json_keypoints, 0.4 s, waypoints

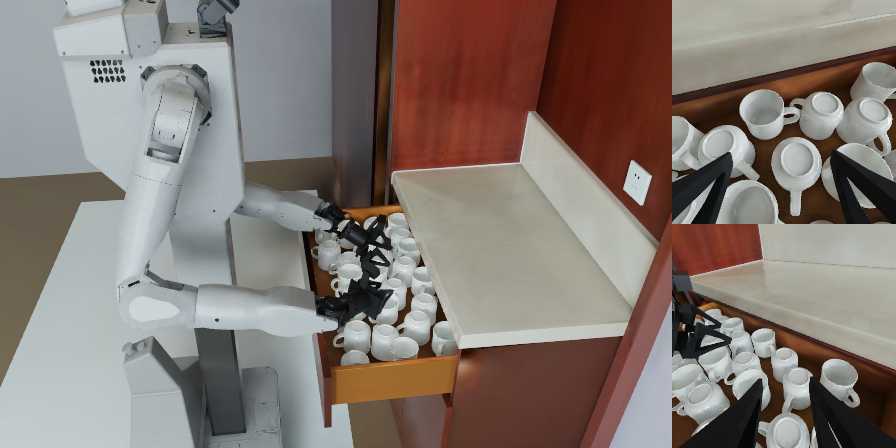R 488 -289 252, 75 62 -22, 62 -78 -6, 40. L 549 -40 173, 80 -24 -55, -30 -96 -2, 81. Base. Camera 202 -1548 1342, 10 82 -56, 99 -12 0
{"right": {"points": [396.9, -363.0, 278.4, 469.0, -265.5, 254.0, 506.0, -312.0, 250.3]}, "left": {"points": [452.8, -11.9, 239.3, 533.6, -88.7, 172.0, 563.5, 8.0, 173.7]}, "base": [0.0, 0.0, 0.000]}

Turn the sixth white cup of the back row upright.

{"right": {"points": [396.9, -363.0, 278.2, 468.8, -265.4, 253.6, 506.1, -312.3, 249.9]}, "left": {"points": [499.8, -86.7, 204.2, 570.3, -169.3, 132.5, 608.2, -75.6, 133.0]}, "base": [-0.3, -0.7, 0.000]}
